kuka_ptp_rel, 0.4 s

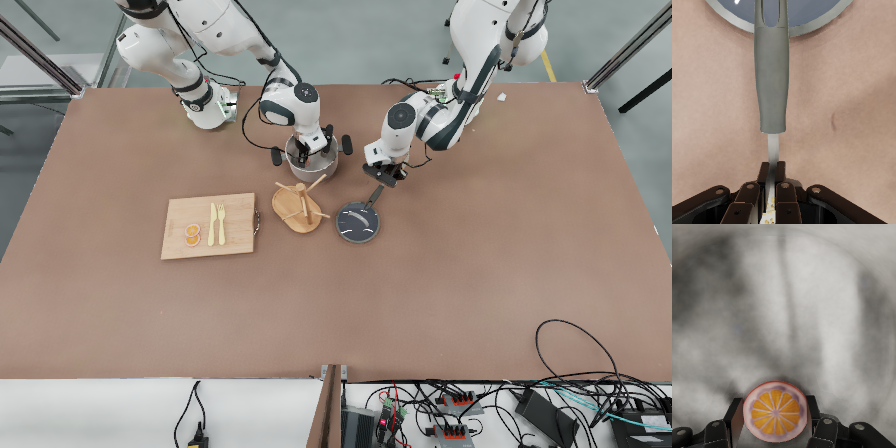R joints 42 23 19 -136 -20 149 -5, 215 -118 16, -3 -15 -99, 99 -12 -1, 55. L joints -41 14 -4 -141 3 148 -13, 321 207 58, -8 7 -99, -56 -83 -1, 9. Camera 828 27 939, -34 -2 -94, 0 100 -2

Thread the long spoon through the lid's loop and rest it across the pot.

R: PTP_REL {A1 -0.12, A2 -0.11, A3 0.11, A4 -0.06, A5 0.21, A6 -0.05, A7 -0.44}
R: GRIP(14.5)
L: GRIP(0.0)
